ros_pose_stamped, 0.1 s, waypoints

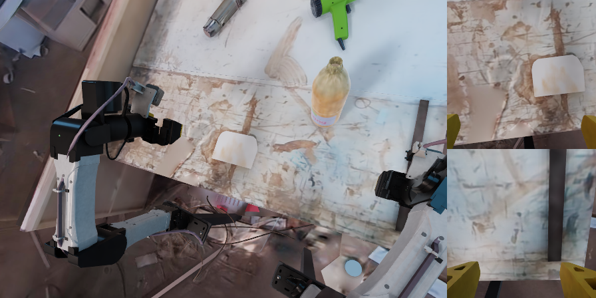R 349 -325 150, 16 3 -99, 8 -100 -2, 59. L 278 270 295, 45 -2 -89, 0 -100 2, 94. Camera 206 -146 833, 11 38 -92, 40 -86 -31
right_pose: {position: {x: 0.3487, y: -0.3248, z: 0.1496}, orientation: {x: -0.996, y: -0.038, z: -0.079, w: 0.013}}
right_gripper: {position: 0.0592}
left_pose: {position: {x: 0.2782, y: 0.2703, z: 0.2946}, orientation: {x: 0.972, y: 0.002, z: 0.234, w: 0.011}}
left_gripper: {position: 0.0940}

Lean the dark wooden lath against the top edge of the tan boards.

right_pose: {position: {x: 0.3690, y: -0.3412, z: 0.1361}, orientation: {x: -0.996, y: -0.046, z: -0.071, w: 0.002}}
right_gripper: {position: 0.0580}
